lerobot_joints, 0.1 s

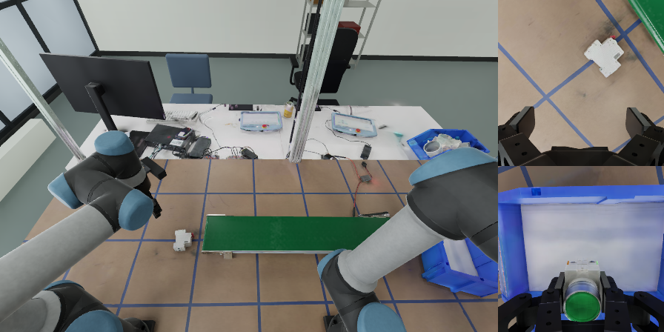R joints -253 -77 100 -113 -90 36, 288 -845 196, 0 1 -100, -95 32 1, 28. L joints -210 -112 123 -102 -90 11, 349 305 254, -1 0 -100, -65 -76 1, 85. Camera -68 -5 907, 68 -3 -73, -3 -100 2
{"right_j1.pos": -253.0, "right_j2.pos": -76.7, "right_j3.pos": 100.1, "right_j4.pos": -113.0, "right_j5.pos": -90.2, "right_j6.pos": 35.6, "right_grip.pos": 33, "left_j1.pos": -209.6, "left_j2.pos": -111.6, "left_j3.pos": 123.3, "left_j4.pos": -101.5, "left_j5.pos": -90.1, "left_j6.pos": 10.8, "left_grip.pos": 100}

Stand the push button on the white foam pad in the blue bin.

{"right_j1.pos": -253.3, "right_j2.pos": -75.9, "right_j3.pos": 99.1, "right_j4.pos": -112.9, "right_j5.pos": -90.2, "right_j6.pos": 35.3, "right_grip.pos": 17, "left_j1.pos": -209.6, "left_j2.pos": -111.6, "left_j3.pos": 123.3, "left_j4.pos": -101.5, "left_j5.pos": -90.1, "left_j6.pos": 10.8, "left_grip.pos": 100}
